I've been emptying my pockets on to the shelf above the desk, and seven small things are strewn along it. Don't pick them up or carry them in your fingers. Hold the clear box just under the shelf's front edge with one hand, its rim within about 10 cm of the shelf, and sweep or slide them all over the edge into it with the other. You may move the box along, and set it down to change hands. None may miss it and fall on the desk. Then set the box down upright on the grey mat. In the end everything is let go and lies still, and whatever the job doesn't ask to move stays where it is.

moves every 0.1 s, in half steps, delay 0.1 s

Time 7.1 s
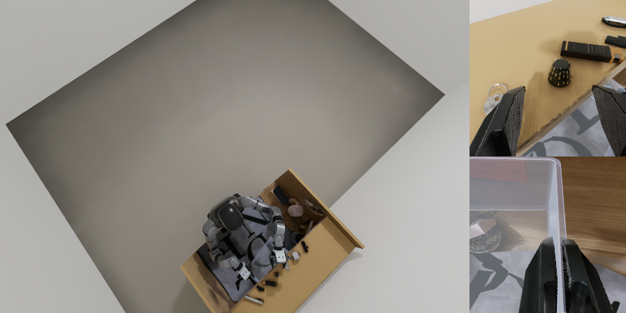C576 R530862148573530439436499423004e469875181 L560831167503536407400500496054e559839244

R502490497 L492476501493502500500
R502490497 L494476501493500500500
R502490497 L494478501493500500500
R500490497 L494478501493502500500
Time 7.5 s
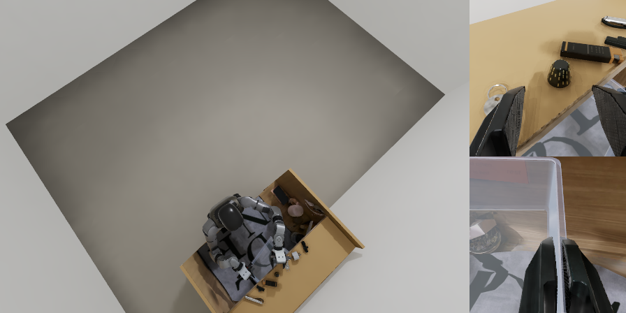C576 R530861148573530439436499423004e469875181 L559831167504536407400500496054e559839244

R500490497 L494478501494502501500
R501490498 L494478501
R501492498 L496478502
R501492498 L494478501494502498500
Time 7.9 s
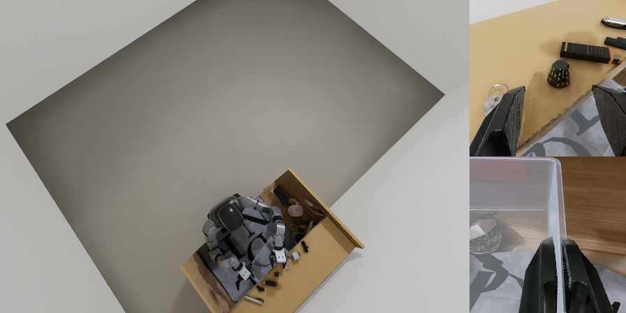C576 R530861148573530439436499423004e469875181 L559831167503536407400499496054e559839244

R501490498 L494478501
R502490497 L494478501494502498500
R501492498 L496478502494500498500
R501492498 L496476502494500498500
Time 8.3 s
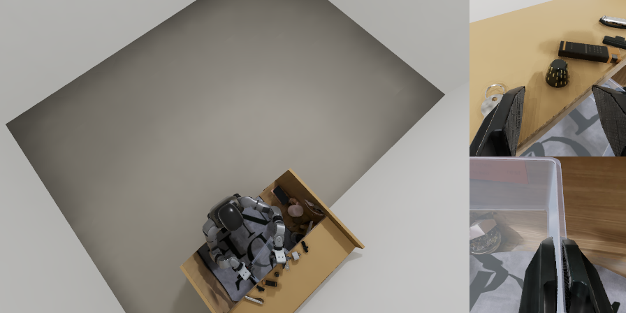C576 R530861148573530439436499423004e469875181 L559831167502536407400499497054e559839244

R501492498 L496476502494500498500
R501492498 L496476502493500500500
R501492498 L494478501493500500500
R501492498 L494478501493500500500
R501492498 L494478501
